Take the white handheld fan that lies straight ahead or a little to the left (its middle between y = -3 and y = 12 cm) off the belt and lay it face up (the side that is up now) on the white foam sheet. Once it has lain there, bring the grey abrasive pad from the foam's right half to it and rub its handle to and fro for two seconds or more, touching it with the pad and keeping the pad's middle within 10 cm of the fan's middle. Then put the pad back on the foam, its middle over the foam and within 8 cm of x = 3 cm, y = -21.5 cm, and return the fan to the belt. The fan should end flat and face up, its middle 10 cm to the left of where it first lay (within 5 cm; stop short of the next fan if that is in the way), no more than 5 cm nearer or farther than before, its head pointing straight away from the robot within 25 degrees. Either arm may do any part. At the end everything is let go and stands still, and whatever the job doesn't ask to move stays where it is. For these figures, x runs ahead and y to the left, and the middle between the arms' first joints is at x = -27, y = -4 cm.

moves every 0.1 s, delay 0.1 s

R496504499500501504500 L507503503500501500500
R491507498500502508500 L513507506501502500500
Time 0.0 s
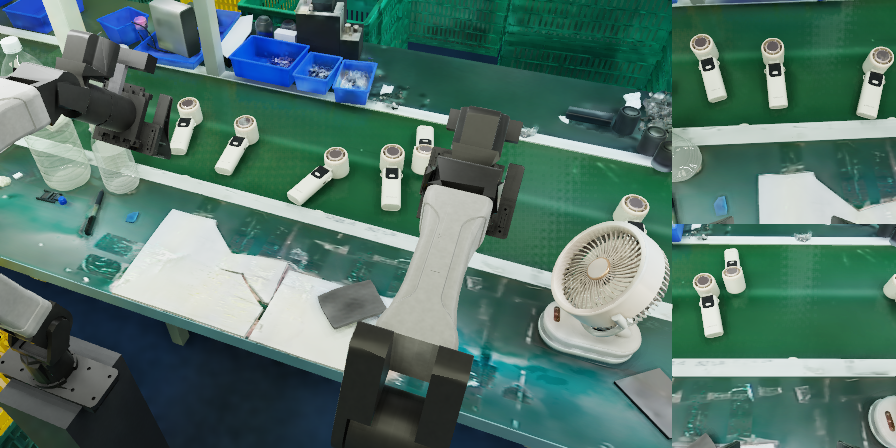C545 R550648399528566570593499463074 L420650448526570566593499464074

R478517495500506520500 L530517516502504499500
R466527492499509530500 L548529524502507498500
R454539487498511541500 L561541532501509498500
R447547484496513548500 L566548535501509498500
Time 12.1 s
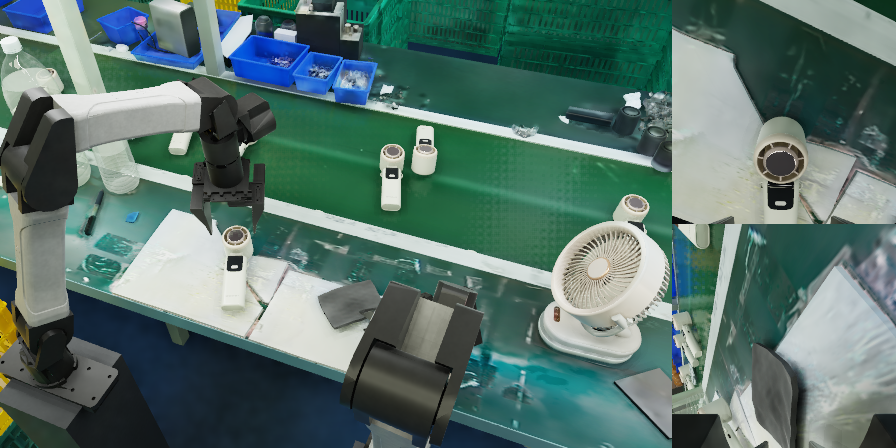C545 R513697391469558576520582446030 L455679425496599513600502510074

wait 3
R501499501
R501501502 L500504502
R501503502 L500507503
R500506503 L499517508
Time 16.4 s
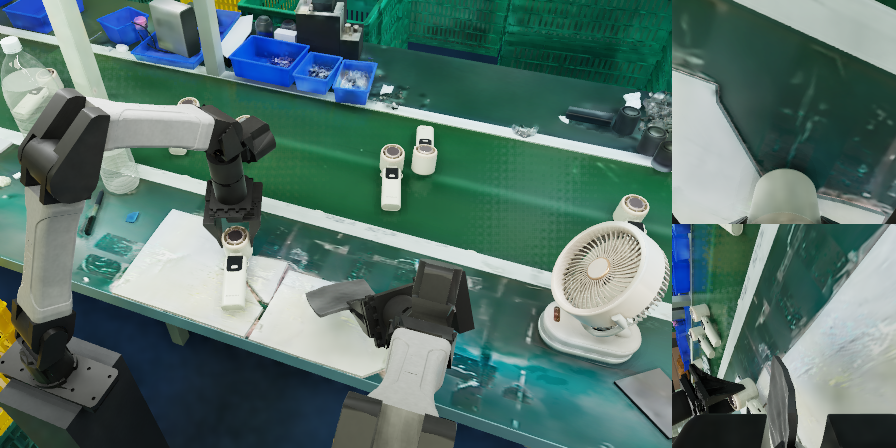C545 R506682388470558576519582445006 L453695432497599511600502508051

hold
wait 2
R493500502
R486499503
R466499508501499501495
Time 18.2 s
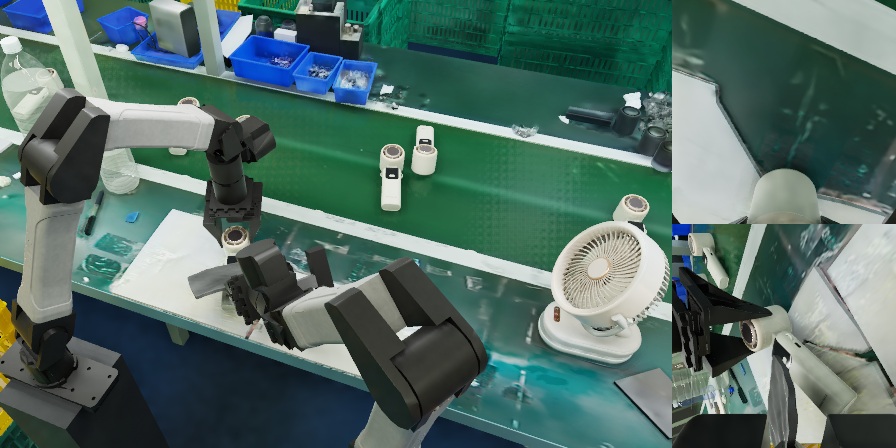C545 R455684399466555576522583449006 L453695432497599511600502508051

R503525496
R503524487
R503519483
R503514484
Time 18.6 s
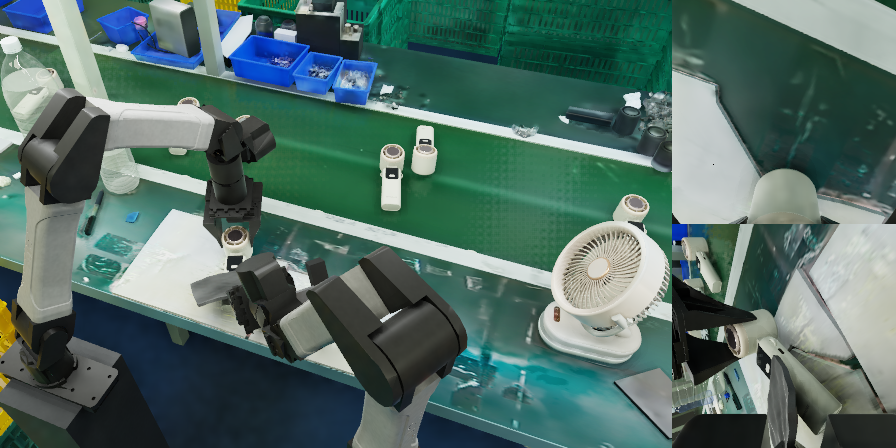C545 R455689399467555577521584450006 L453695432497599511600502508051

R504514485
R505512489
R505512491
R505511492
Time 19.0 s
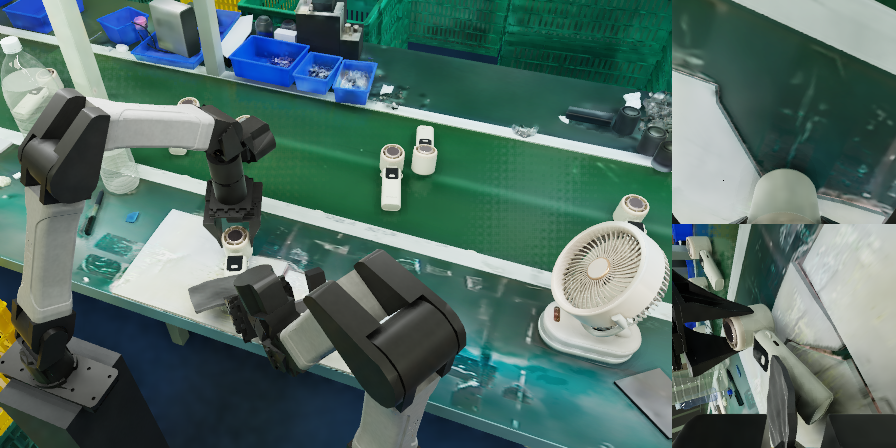C545 R454690396466552579519585452006 L453695432497599511600502508051

R505511492
R505511492
R505512492
R505511493
R504510494498500498495
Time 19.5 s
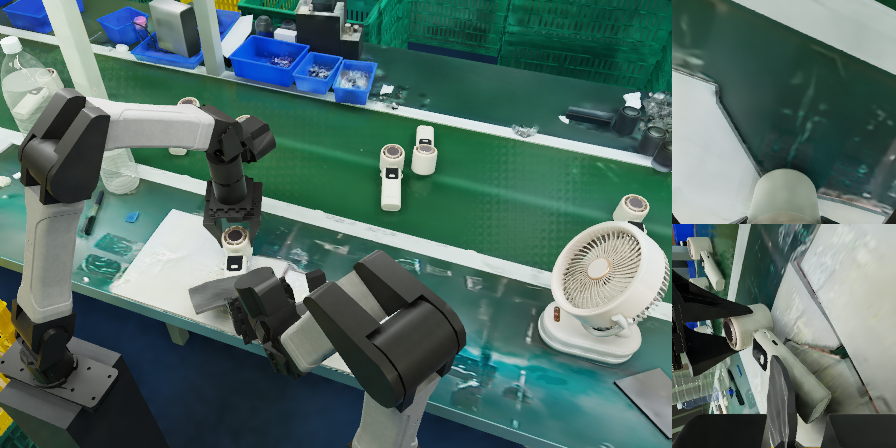C545 R455690396466551579518586452006 L453695432497599511600502508051

R504510495497500498495
R503510495497500498495
R503509496497500497495
R503509496497500497495
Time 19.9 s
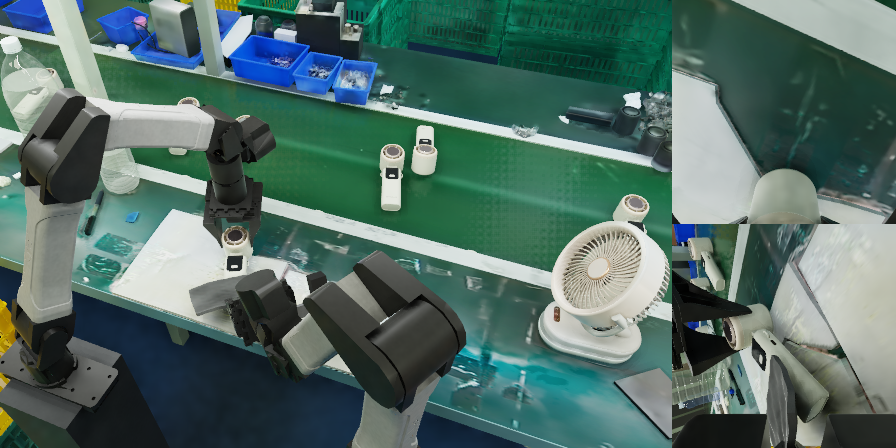C545 R455690395466551579518586452006 L453695432497599511600502508051

R503509496497500497495
R503508497497499498495
R503508497497499498495
R503507497498500498495
R503507498
R503506498
R502506498
R502505498
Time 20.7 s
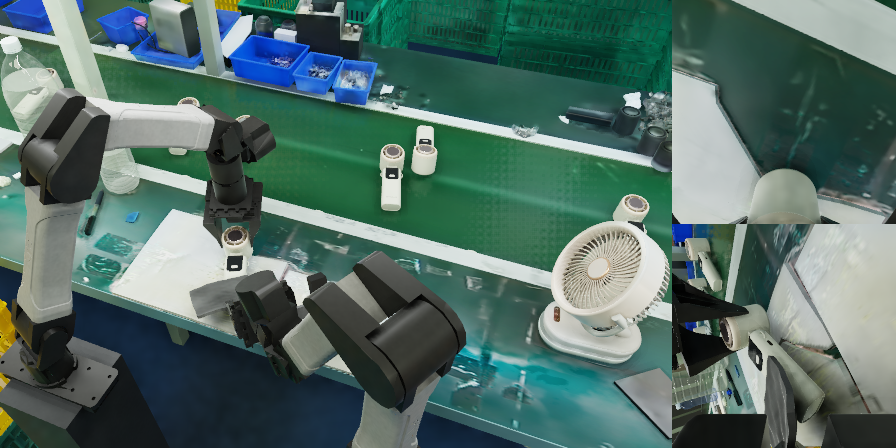C545 R455691395467552579519586452006 L453695432497599511600502508051

R502505499
R501504499
R501503499
R501503499
R501503499
R501503499
R500502499
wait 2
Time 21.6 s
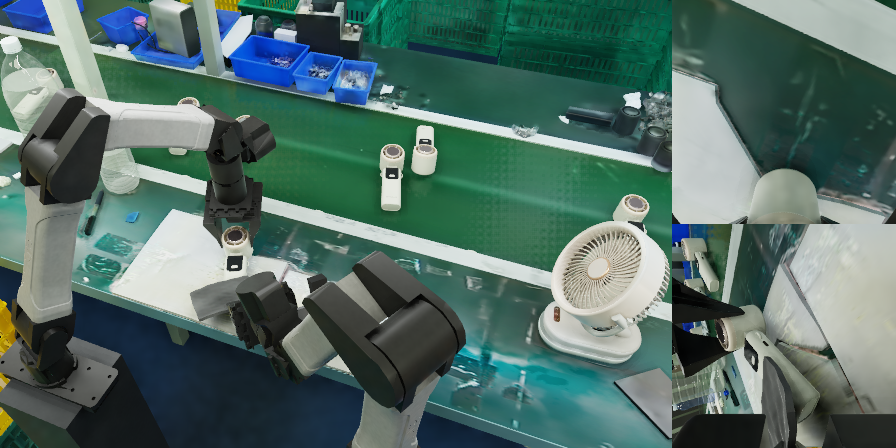C545 R455692394467552578519585451006 L453695432497599511600502508051

hold
R500496505
R500491510
R499488520
R497484529
R497482535
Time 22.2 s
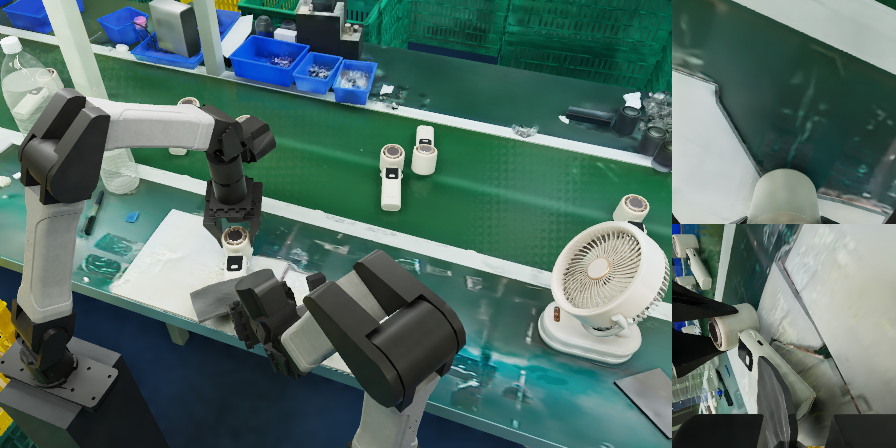C545 R455693395467556576521583449007 L453695432497599511600502508051

R498483538504501502493
R499490527504501501493
R500495517505502501493
R502496504505502501493
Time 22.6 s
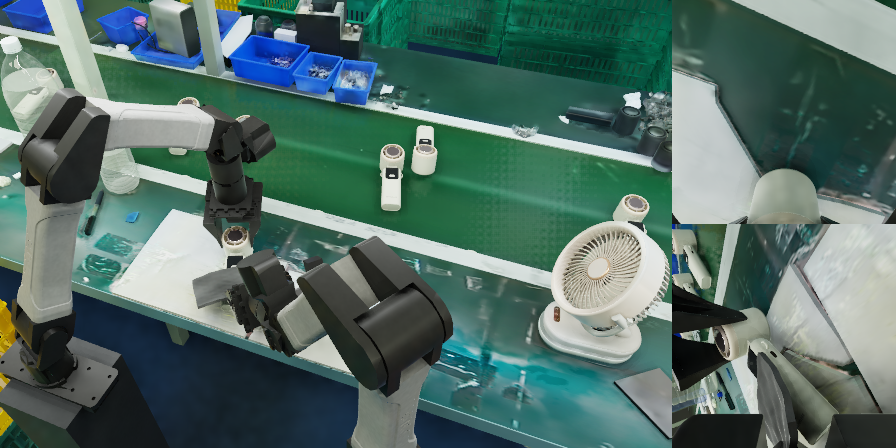C545 R454692400465557574522582447007 L453696432497599511600502507051

R504495494505503502493
R504495486505503502493
R506496480504504501493
R503492485503503501493
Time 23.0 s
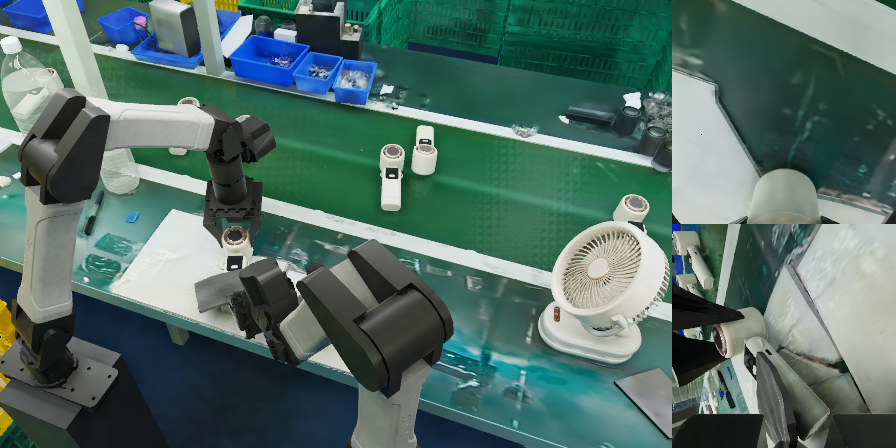C545 R455693398466555576522584450007 L453695432497599511600502507051

R502489493502502501493
R500485508
R498483519
R496482529502501503493
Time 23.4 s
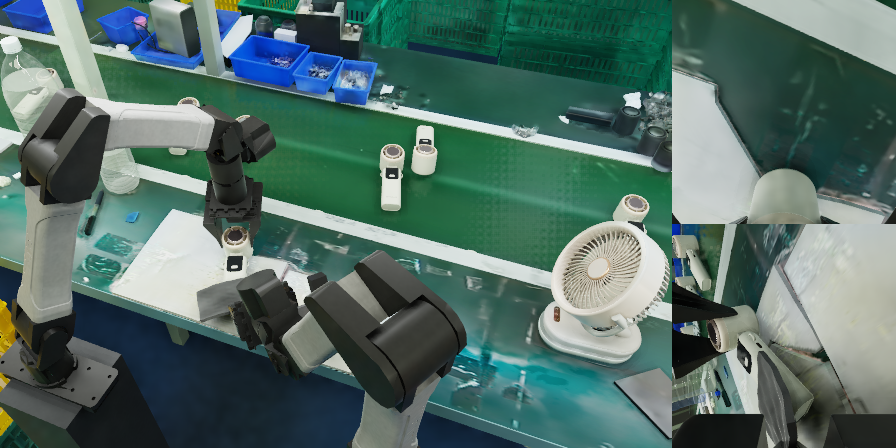C545 R456693394467556576523583449007 L453695432497599511600502507051

R495480537503501503493
R495483536504501503493
R498486531505502502493
R500491516506502502493
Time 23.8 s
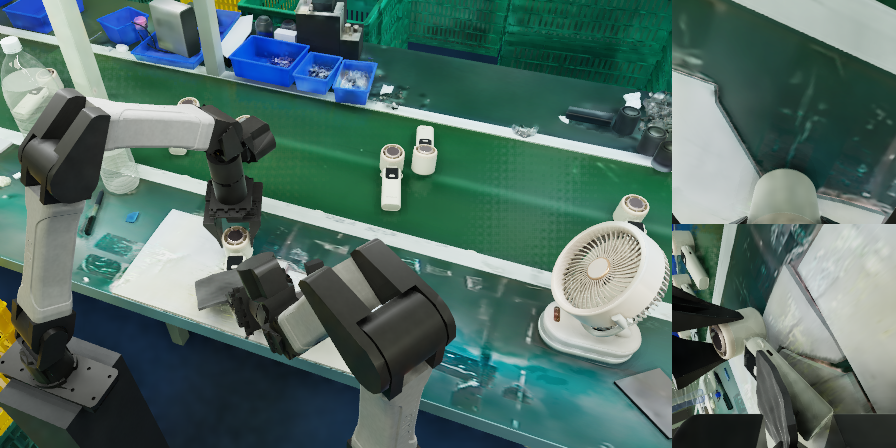C545 R454692400466558574522582447007 L453696432497599511600502507051

R501494506506502502493
R502494496507503502493
R503494487506503502493
R504494484505503501493
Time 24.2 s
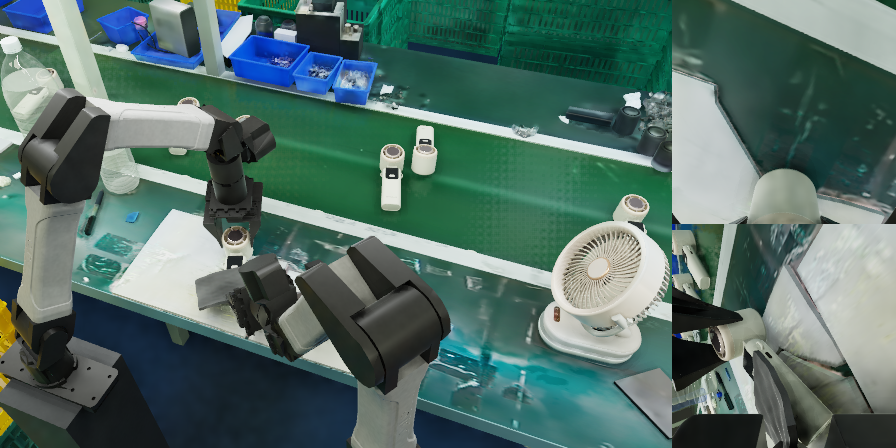C545 R454693399465556575521583448007 L453696432497599511600502507051

R504494483503502501493
R502489494
R500484504
R498483517
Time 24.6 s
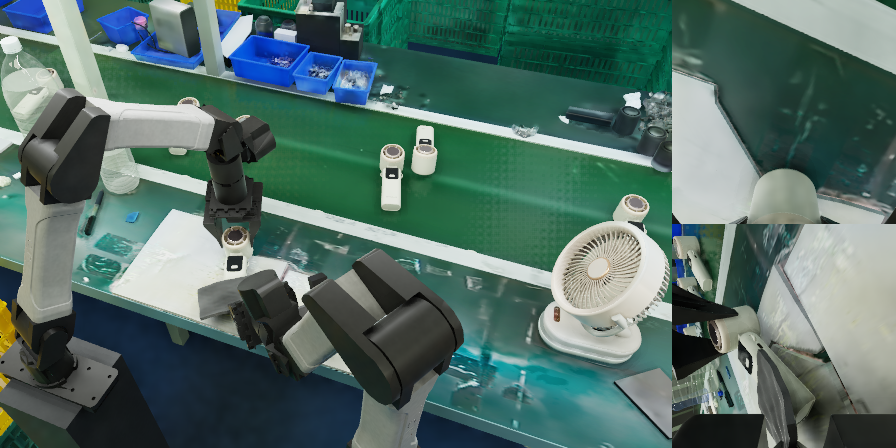C545 R456693394467555577521584449007 L453695432497599511600502507051

R497482527
R495481534504501502493
R495480538505501502493
R497486530506501502493
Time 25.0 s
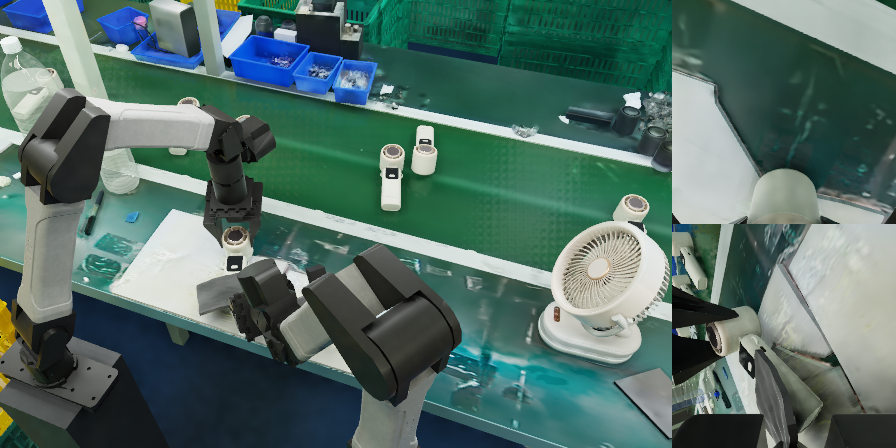C545 R455693398466558574522582447007 L453696432497599511600502507051

R499491522506502502493
R501493507506502502493
R502492498507503502493
R503491489507503502492
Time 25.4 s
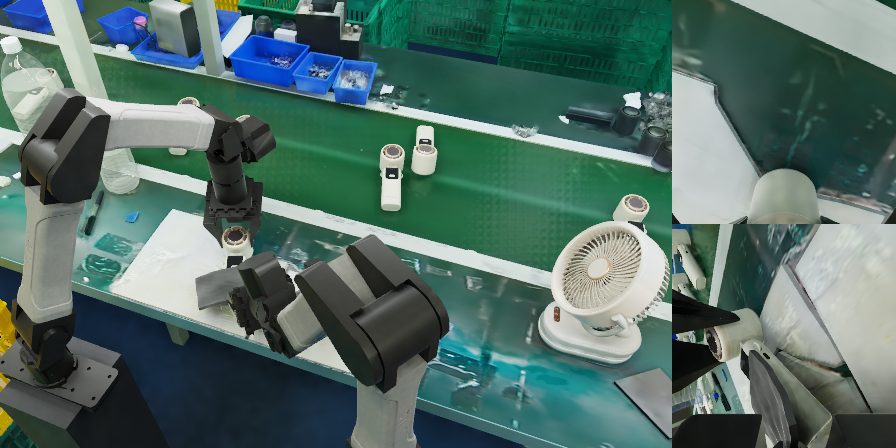C545 R454694400465558574522582447008 L453696432497599511600502507051

R504491483505503501493
R503477485504503501493
R501462490503502501493
R500453497503502502493
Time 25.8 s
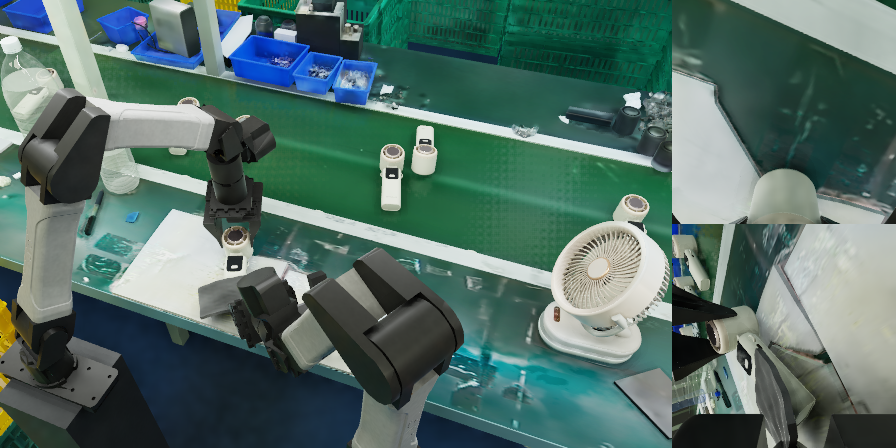C545 R456693394467557576523582448007 L453696432497599511600502507051

R497446504504502503494
R494450511506502505494 L500501501501499500523
R493454515509502507494 L500501501501499500523
R505457517510500509495 L500493500501499500522
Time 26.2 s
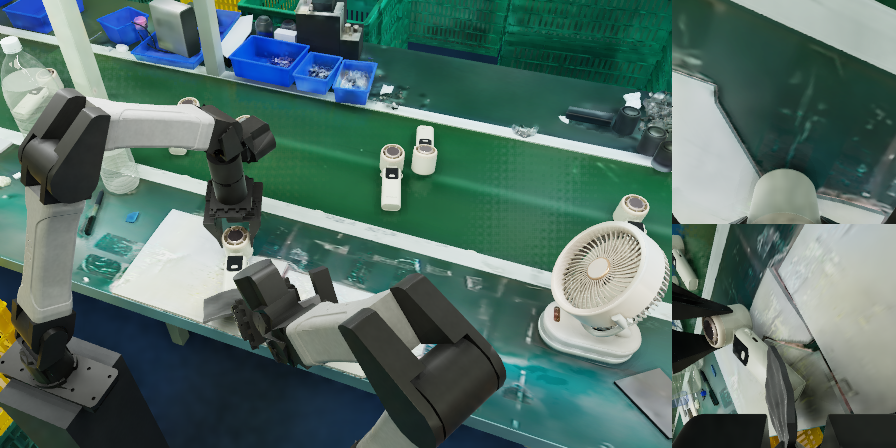C545 R459689389471564571528577442006 L454696432497599511600502507060

R518457519511499510495 L497481498
R542459518511497510495 L497461497
R558462516511494508495 L497445497
R566466513511490506495 L497443496503499500500
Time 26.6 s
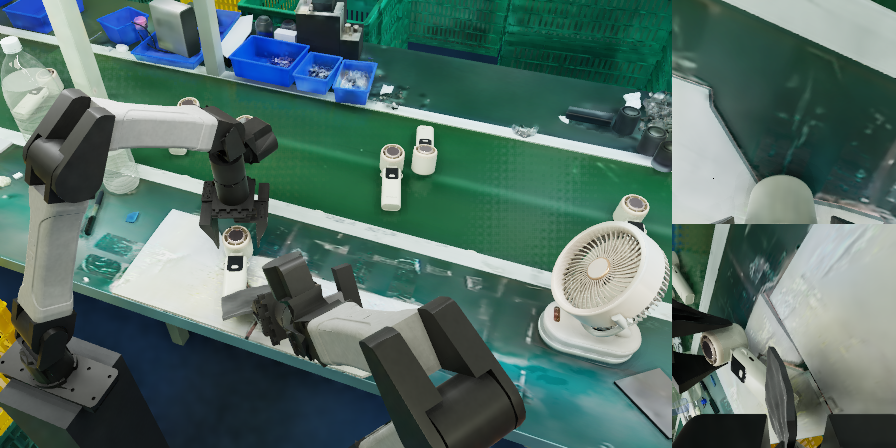C545 R467688390471566570525575439006 L454697433497599511600502507073

R566467510511486505495 L494449491504500501500
R563467508513481504495 L491464476512500502500
R562466507515479502495 L491473467521499502500
R560468513518478500495 L496480455533500502500
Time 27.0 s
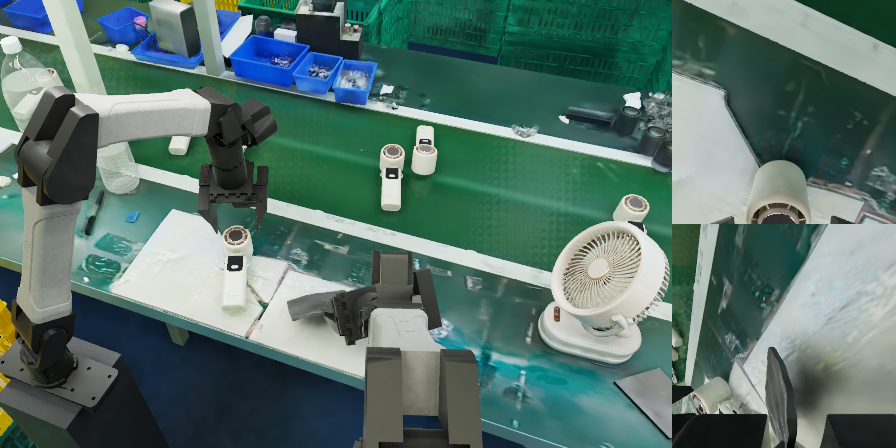C545 R498690389469571563519570431005 L454687432496598517600503508073

R560471517520478498495 L501483455542499500500
R550483518521480495495 L505485463548497498500
R541494518522483493495 L506485471550495495500
R527496519522487491495 L505483482545493494500
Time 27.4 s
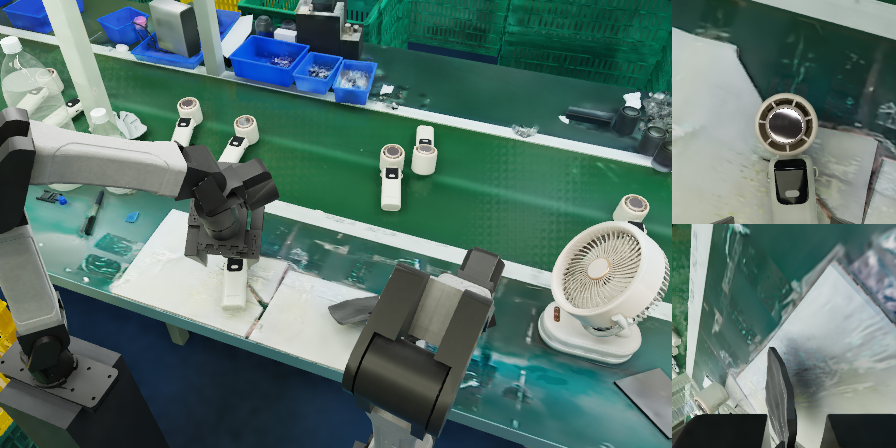C545 R516691387456569557520570431005 L453689412493586550600508501073

R520494523522490490495 L503481488540492492500
R519486528522494488495 L500478499530492492500
R519485529520497488495 L497480504521493493500
R520484529519498488495 L493484507512495497500
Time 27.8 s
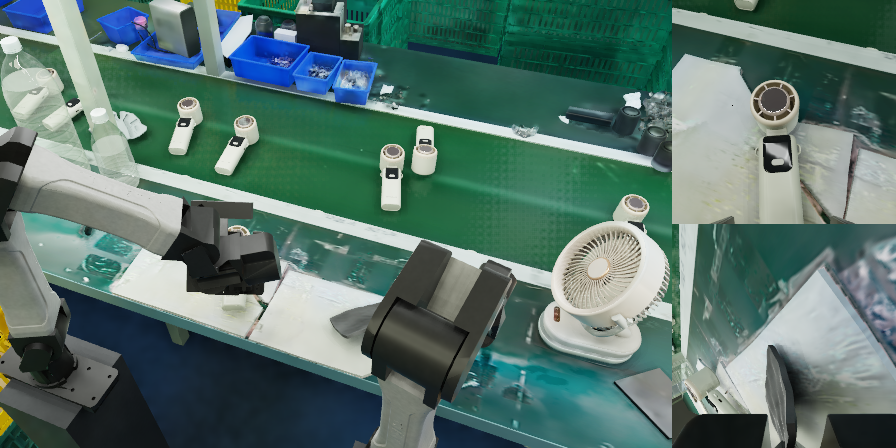C545 R516695385449566555524572435005 L456688405496565576600502504073

R520484529519499488495 L491487505508496499500
R520483529518499488495 L491490503505498501500
R520483529518499489495 L491491501503499502500
R520484529518500489495 L491492500
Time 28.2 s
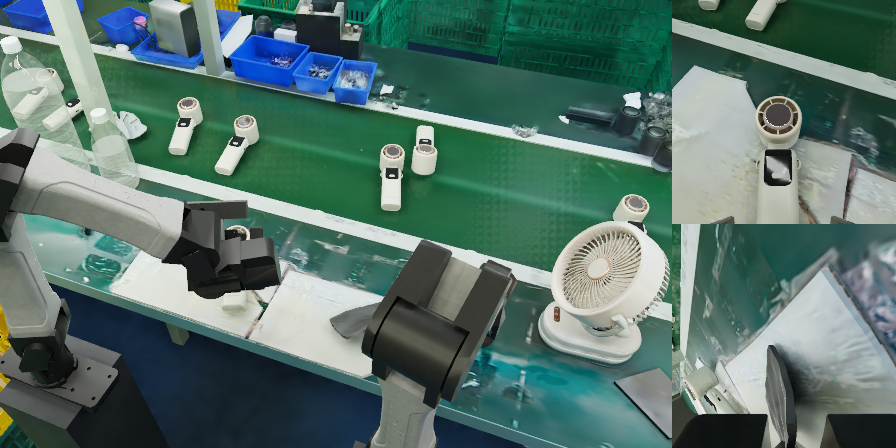C545 R516694385449566555525573436005 L456686407495560580600498508073

R518485527517500490495 L491492499
R514489521513500492495 L493492499
R511491515510500494495 L496492499
R508493511508500495495 L499493499
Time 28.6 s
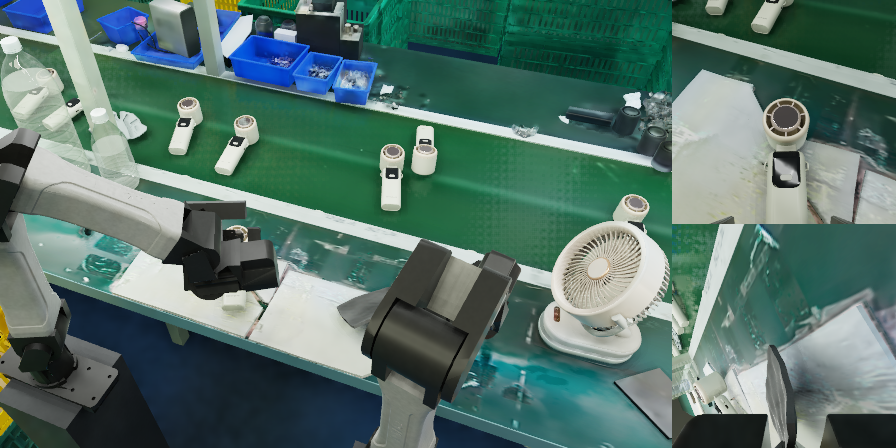C545 R519692390452564560529577443005 L454686407492559581600501508073

R505496506505500497495 L501494499
R503498503502500498495 L502496500
L502498500
L502499500
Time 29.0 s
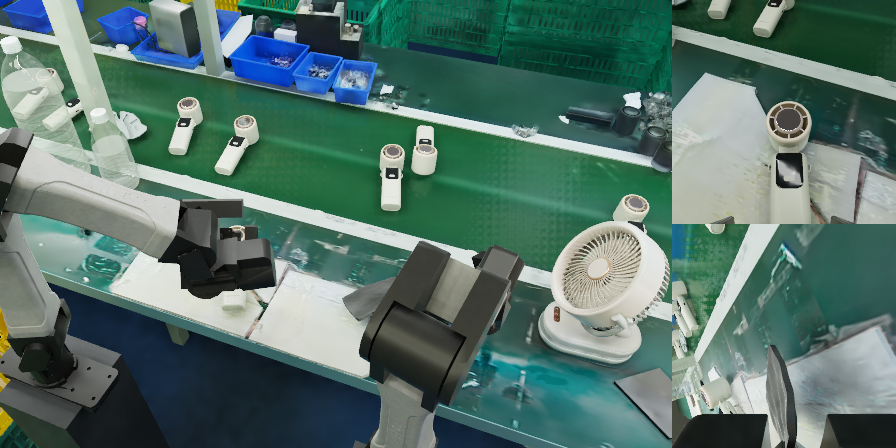C545 R521690393455561565533579448005 L454684406493558581600501508073

L502499500
L502500500
L502500500
R499502499
R499502499
R499502499
R499502499
R499502499
R499502499
R499504499 L501504503
R500507499 L501509506
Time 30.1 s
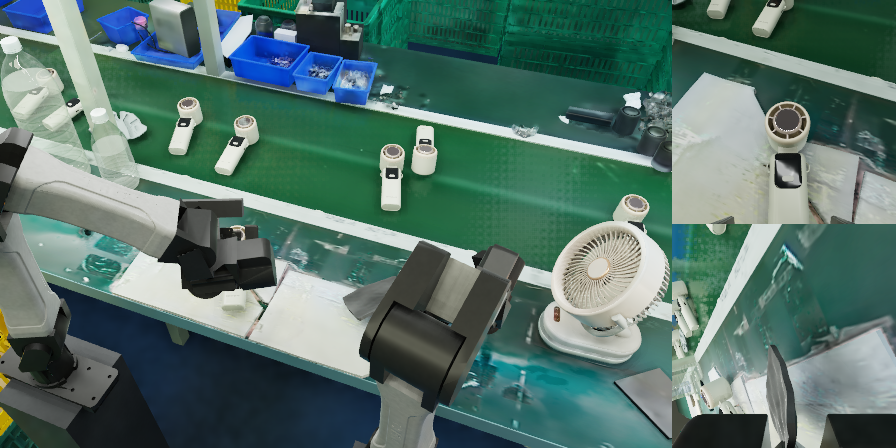C545 R521690393455561565533579449005 L454684407493558581600500508073

R500514499 L499520515
R500521499 L496532521
R499525498 L494537524
R498527497 L499538521
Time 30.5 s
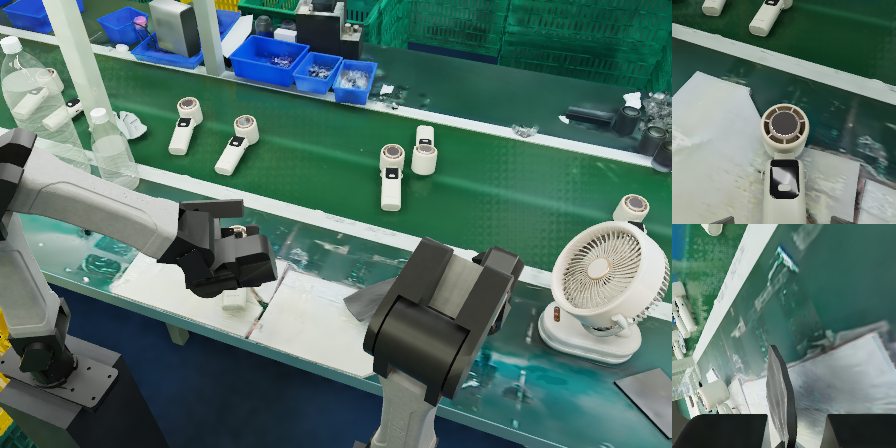C545 R522693393454561565533579448005 L454688411494557582600498509073

R499523498500501500516 L503533513
R500520500501501499516 L503529508
R500519498500501499515 L501522503
R499515498 L499518501498501502500
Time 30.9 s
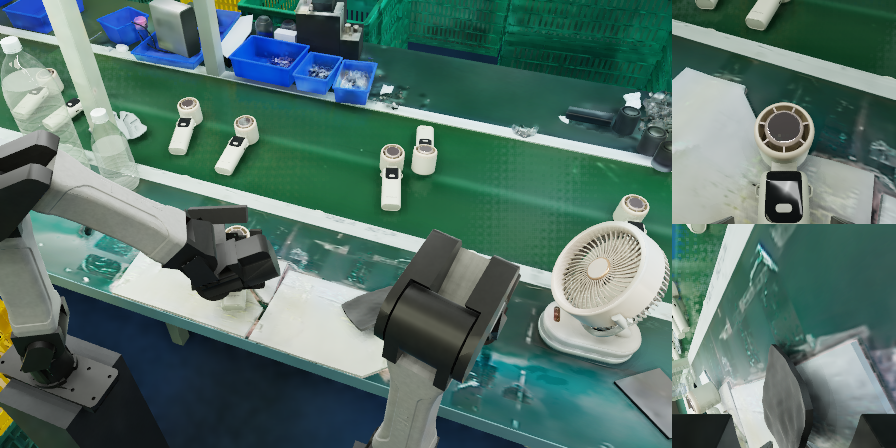C545 R522698393454561565533579448023 L455695415495556582600498508073

R500509498 L496515500497500503500
R500507497 L494515499497500504500
R502506492 L492514499497500504500
R504505487 L492514499497500504500
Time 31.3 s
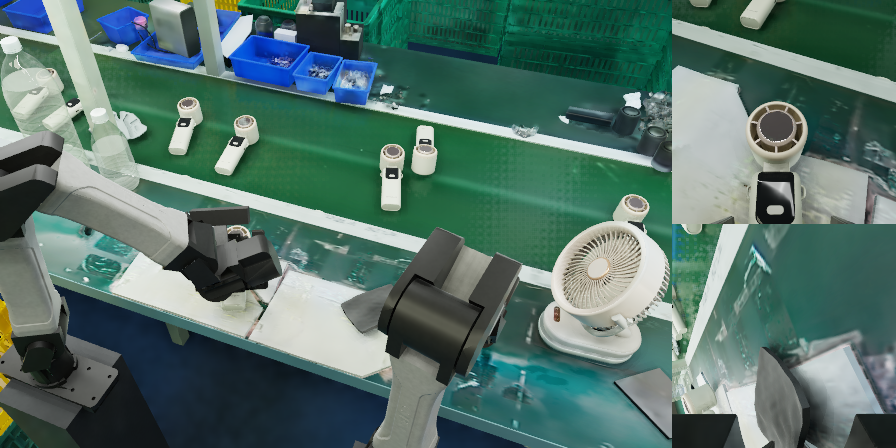C545 R522699393455561565533579449021 L456696415496556583600496508073

R505498484 L492512499497500504460
R503490482 L495508499498500503460
R499473486 L499504499499500501460
R497459491 L499501499499500501460
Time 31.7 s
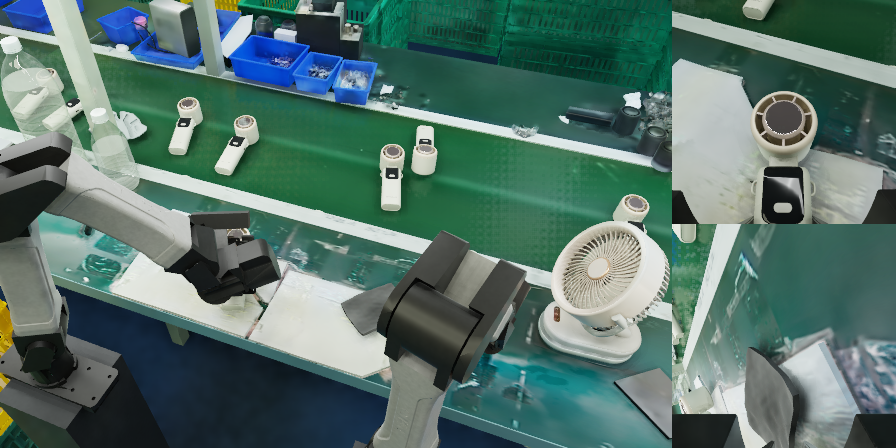C545 R525699390457562565532578447021 L454699415494558581600499508039

R496455496501498501540 L500501499499500500461
R495459496500498502540 L500500500499500500462
R493475493498498504540 L500492502499500500462
R492487492497498505519 L500484504
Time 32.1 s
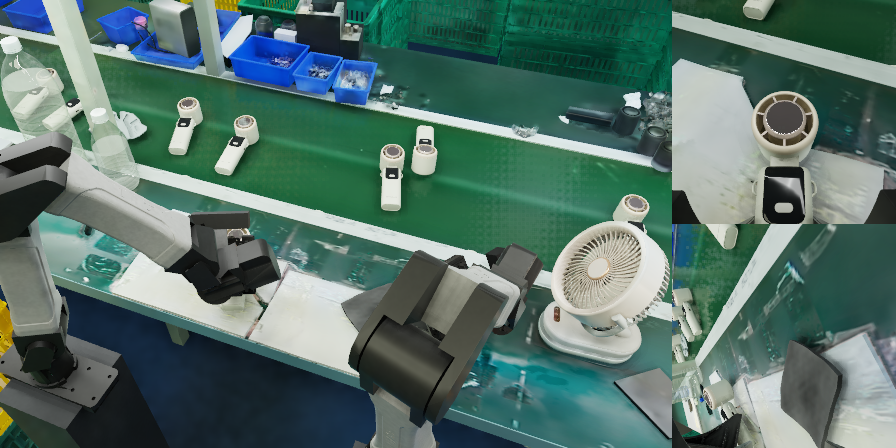C545 R526685391458561567535579450062 L454699415494558581600500508039

R493496492497499505505 L500469508
R495497495499499503500 L500455512
R497496498 L501452512
R498496499 L504454511504500498490
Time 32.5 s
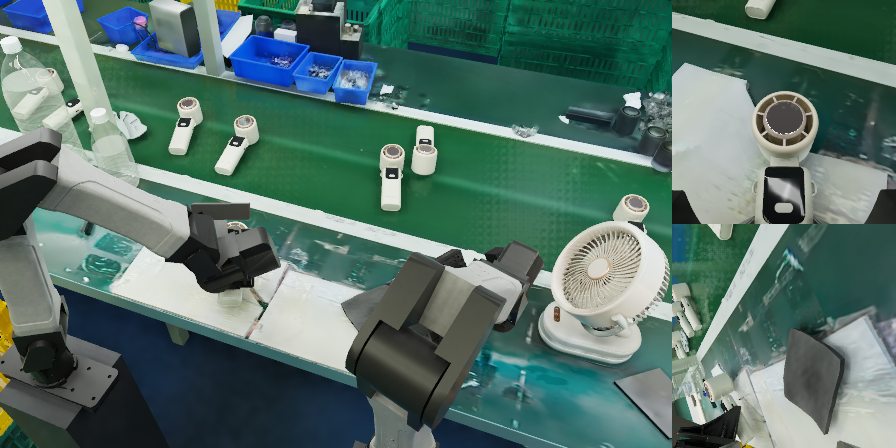C545 R525684389456563564533578447073 L453695417492561579600502508039

R498496500 L504466507504500498490
R499496500 L501477505504500499490
R499496500 L500481505504500499490
R499497500 L502481505504499497490
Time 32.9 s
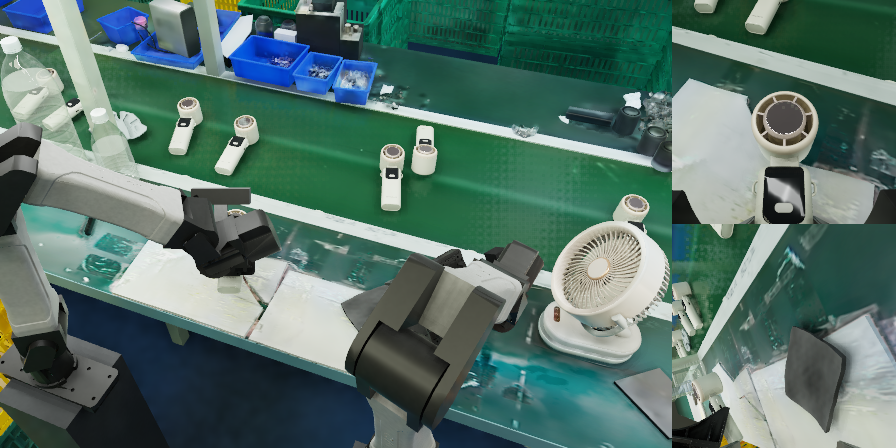C545 R524683388455562564533578447073 L454690418492561579600503507039

L503481506504499496490
L503480506505499496490
L504481506505499496490
L504485505504499497490
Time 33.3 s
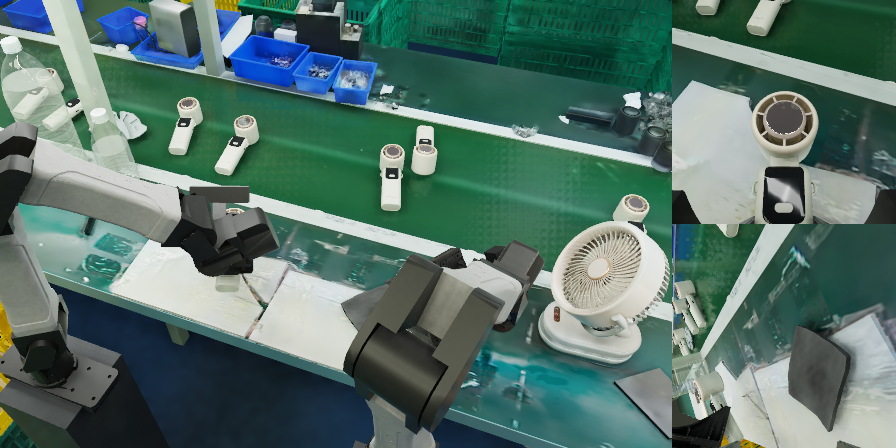C545 R524683389455561565533579448073 L454689418493561579600502507039

L502491505504499499490
L499497503
L498499502
L498501501
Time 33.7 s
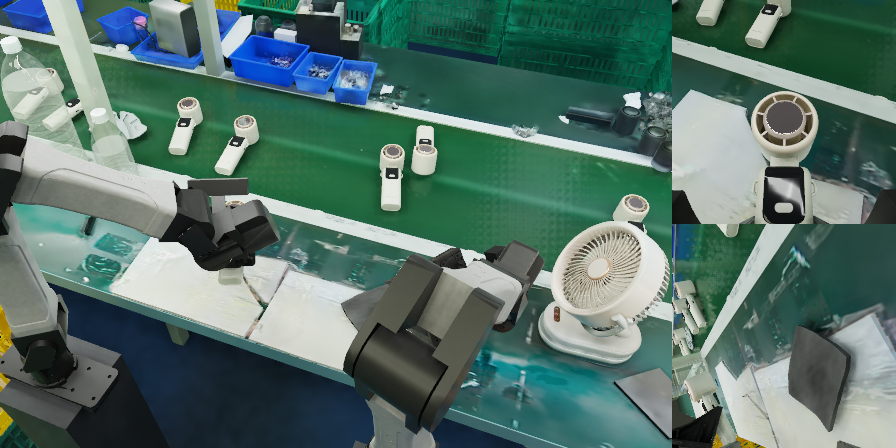C545 R524683389455561565533579448073 L455685419494559581600500508039

hold
hold
L500502499
L500502499
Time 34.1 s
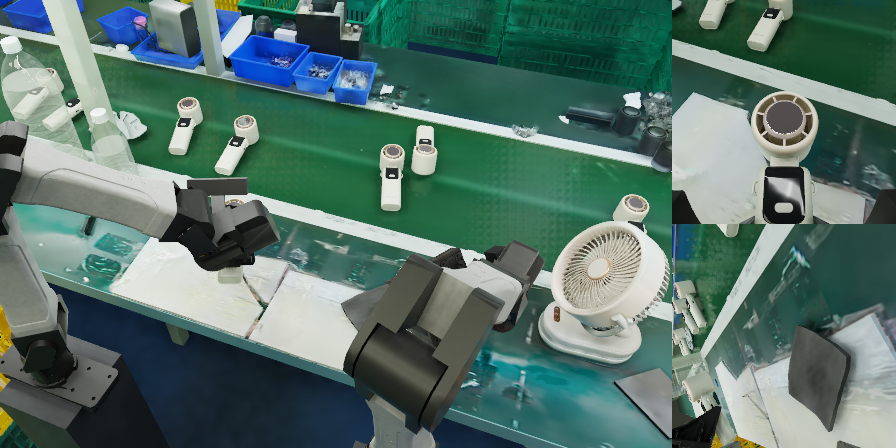C545 R524683389455561565533579448073 L454685419493558581600500508039

L500502499
L499502499
L499502499
L499502499
L501502507499501500490
L502502515499503500490
L508502537499506500490
L514504554499510499490
L522504570498514498490
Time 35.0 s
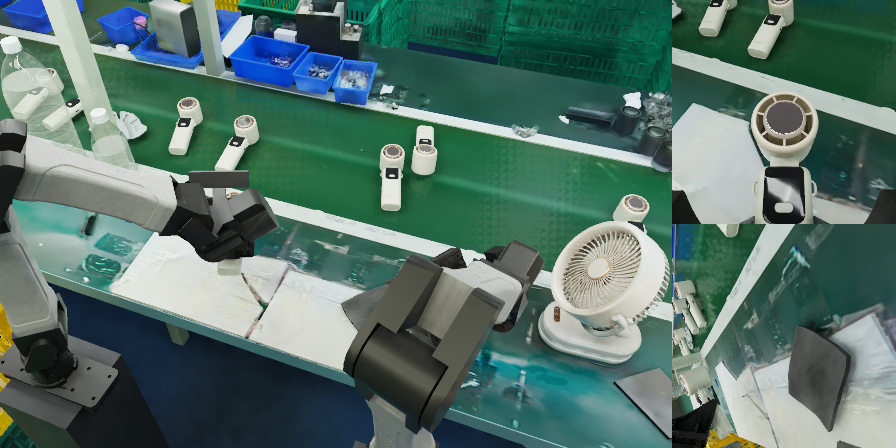C545 R524683389455561565533579448073 L453685426493557582600501508039

L529506578498519498490
L537504582499523498490
L544497585500525495490
L546492586502526494490
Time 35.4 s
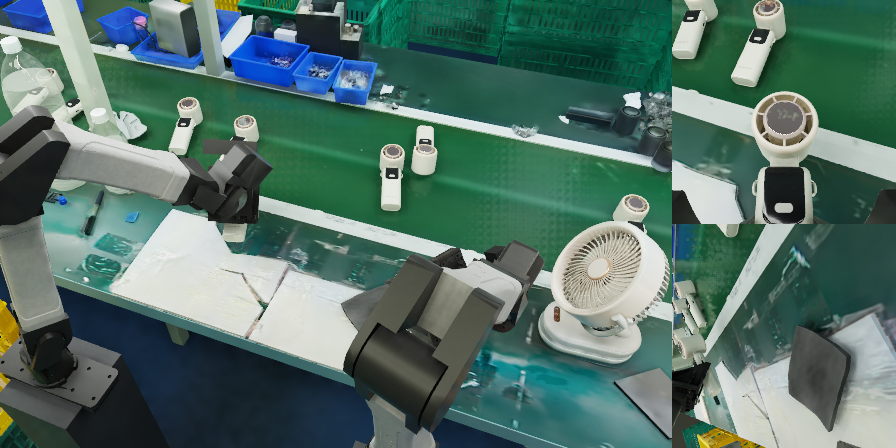C545 R524683389455561565533579448073 L454689450497561579600505500039

L545491586502526493490
L541494578502524494490
L536499570501523495490
L532508553501520496490
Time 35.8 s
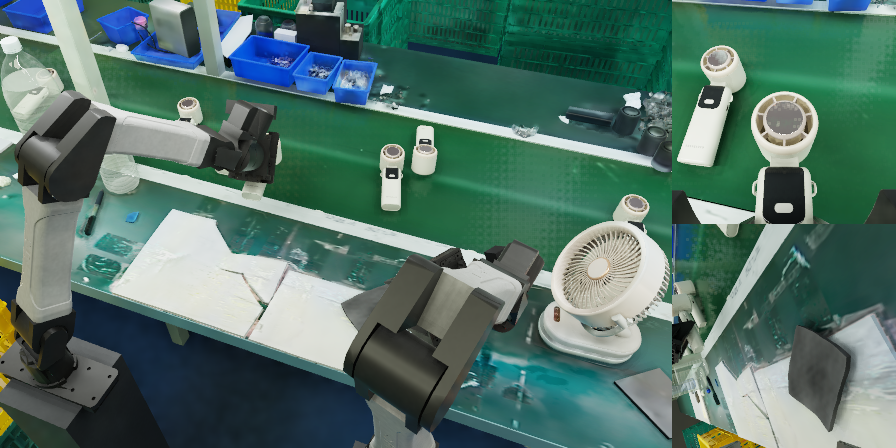C545 R524683389455561565533579448073 L462688478511560579599502485039

L528516541500518497490
L522524524500514497490
L520527514500512497490
L516523508501509496490
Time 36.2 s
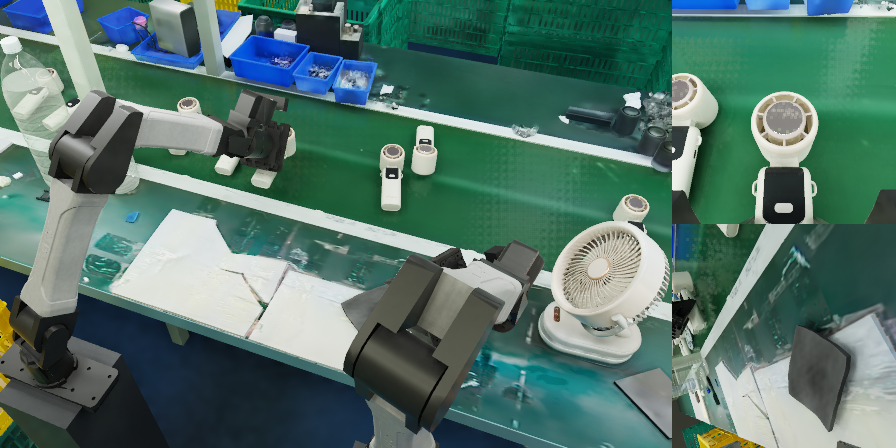C545 R524683389455561565533579448073 L466695490519562576597502474039

L515517507502507495490
L513510507503505494490
L512508506503505494490
L510507505502504495490
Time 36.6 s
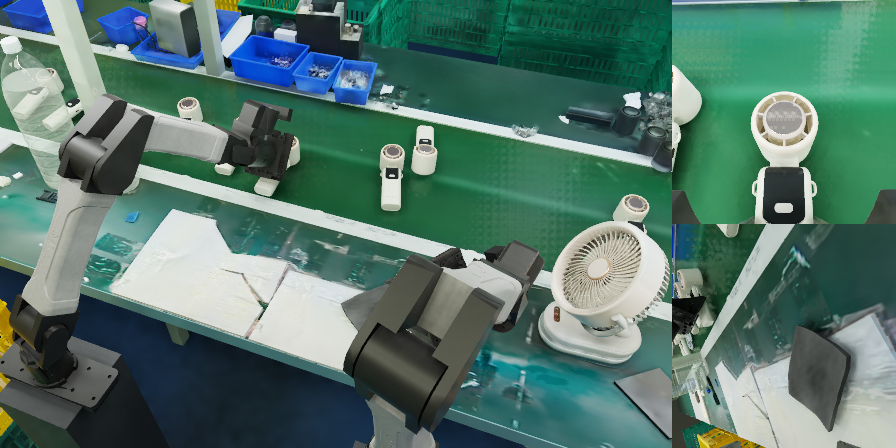C545 R524683389455561565533579448073 L467700491522562575596502471038

L509508504502504496490
L509508503501504496536
L508507502501504496536
L508504502500504496534
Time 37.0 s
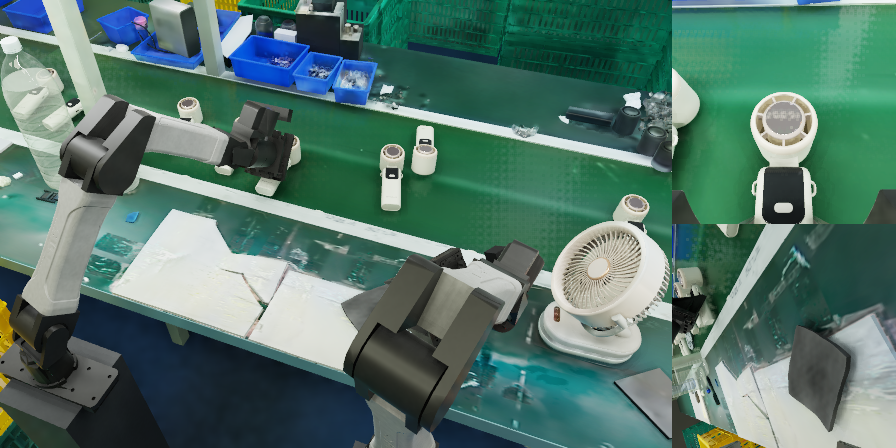C545 R524683389455561565533579448073 L468699491523560577596501471049

L506504500499504498514
L503496496497504499500
L501486494497504500500
L496473481497503500500
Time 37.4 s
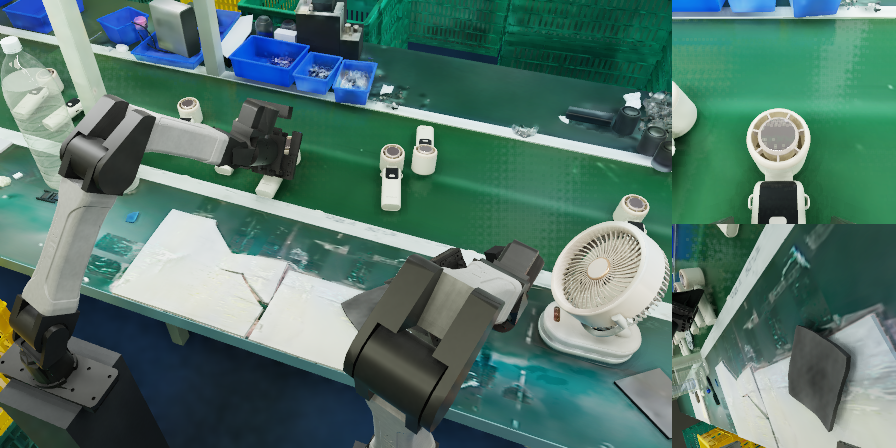C545 R524683389455561565533579448073 L469698492524558578595500470074

L492459470498503499500
L489452460499503498500
L487455455499502498500
L492473460498502499500
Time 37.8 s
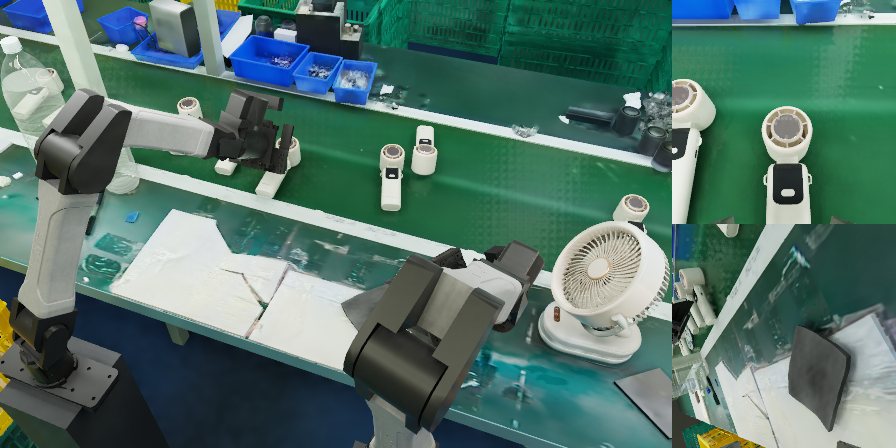C545 R524683389455561565533579448073 L465690487524559577595500470074

L495491466496502500500
L498505477495502501500
L497510483494501502500
L499507487495501501500
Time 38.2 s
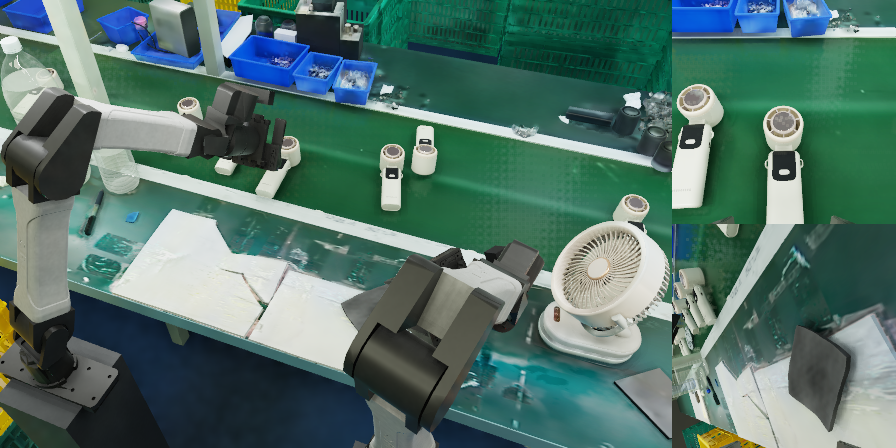C545 R524683389455561565533579448073 L463681479526557578595499469074

L500504489496501500500
L501503489497502500500
L501503490497502500500
L501502491497502500500
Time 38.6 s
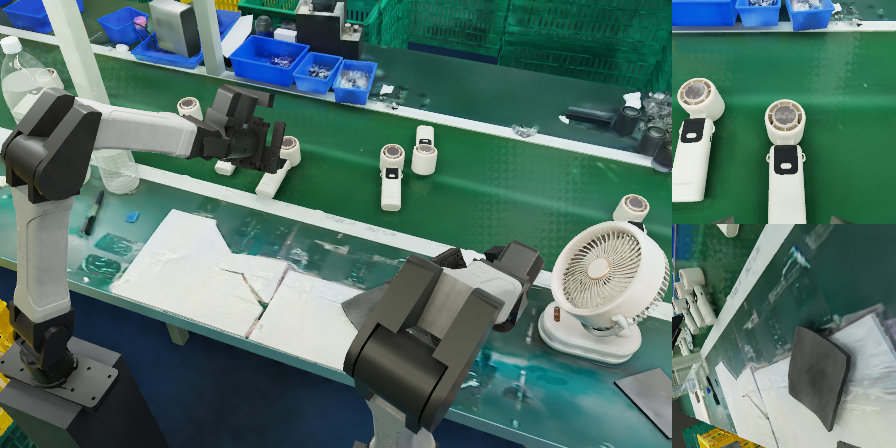C545 R524683389455561565533579448073 L463682478525558577595500469074

L503499493
L503498496
L503498498
hold
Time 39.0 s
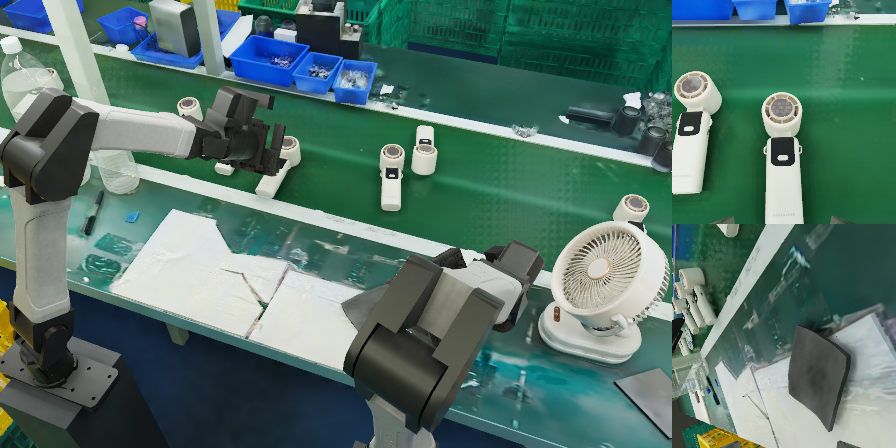C545 R524683389455561565533579448073 L463682476526559576595499468074

hold
hold
hold
hold
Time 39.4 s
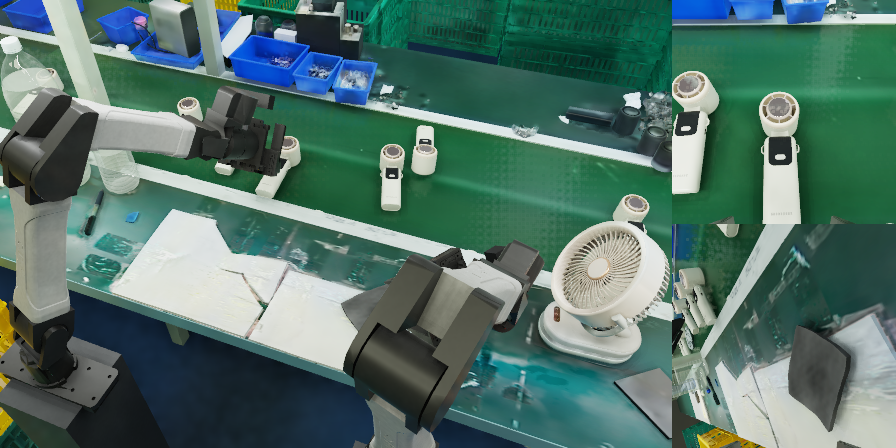C545 R524683389455561565533579448073 L463682476527560576595498467074

hold
hold
hold
hold
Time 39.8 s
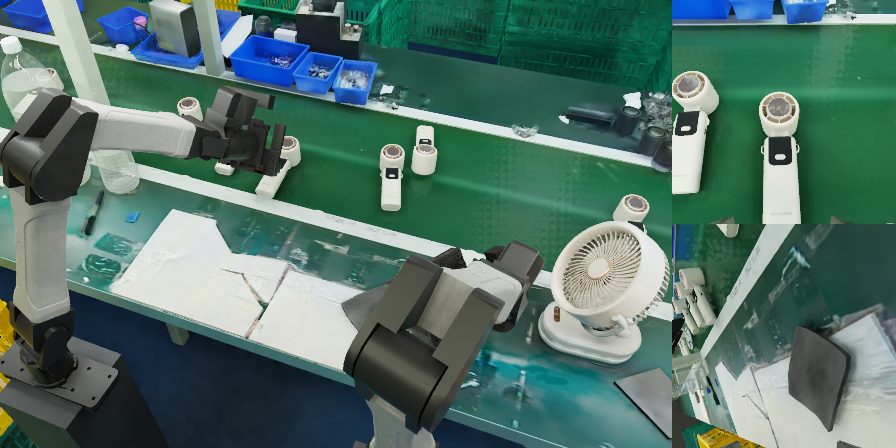C545 R524683389455561565533579448073 L463682476527560576595498467074

hold
hold
hold
hold
